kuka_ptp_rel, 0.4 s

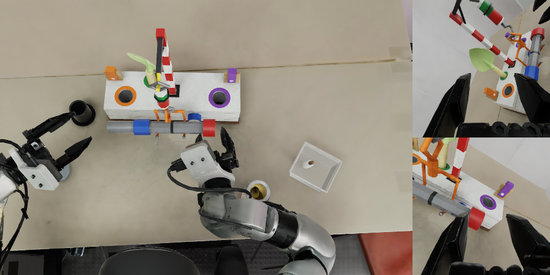R joints -41 -36 36 -41 72 60 -73, 319 -61 147, 94 9 -33, 23 -89 40, 44. L joints -7 63 12 -4 -25 -25 -48, 305 174 223, 64 -76 -10, -54 -36 -76, 53. Camera 79 -54 924, 29 0 -96, 1 -100 0

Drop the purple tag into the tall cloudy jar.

R: PTP_REL {A1 -0.53, A2 2.38, A3 -6.38, A4 13.47, A5 -3.63, A6 -9.83, A7 9.57}
R: GRIP(43.4)
L: GRIP(53.5)
